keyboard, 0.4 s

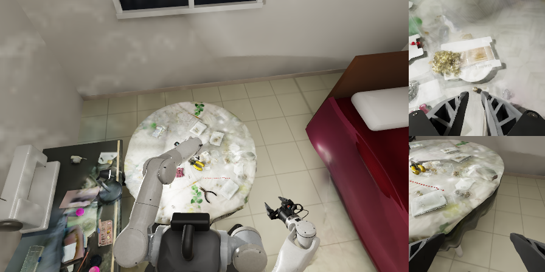R 369 1181 329, -30 59 75, 93 0 37, 82. L -139 1269 633, -35 91 23, 54 0 84, 16. Camera 1305, 1 85 53, 100 -1 0

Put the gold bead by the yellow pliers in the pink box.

L> a6 f8 w4
